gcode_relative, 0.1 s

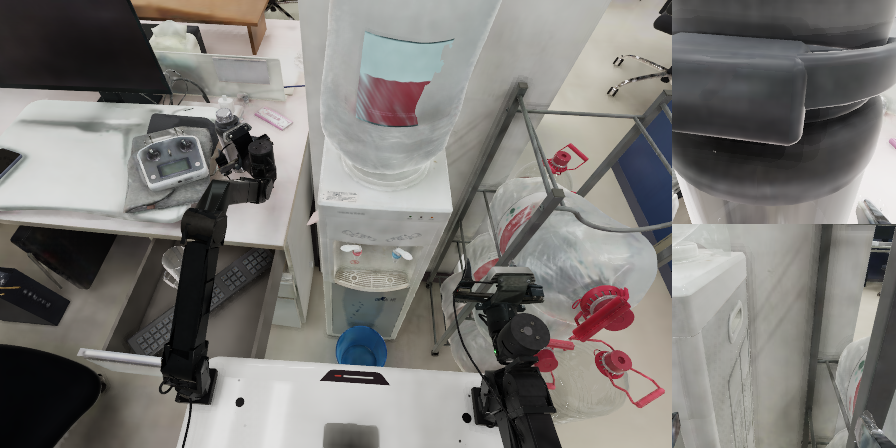R 245 -290 166, 100 1 -5, 1 -100 0, 88. L 629 350 96, 73 67 -13, 67 -74 0, 87. Camera -124 3 838, 56 4 -83, 7 -100 0

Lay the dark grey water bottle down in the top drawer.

T2 G91 G1 X0.6 Y1.1 Z-0.7 A0.0 B0.0 C0.0 S87.8
